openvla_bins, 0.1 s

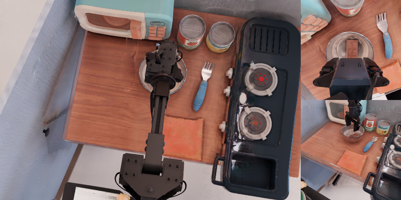R 31 -69 942, -1 16 99, 81 58 -9, 51. Camera 992, 0 -18 -98

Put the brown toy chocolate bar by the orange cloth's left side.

128 128 128 128 128 128 255
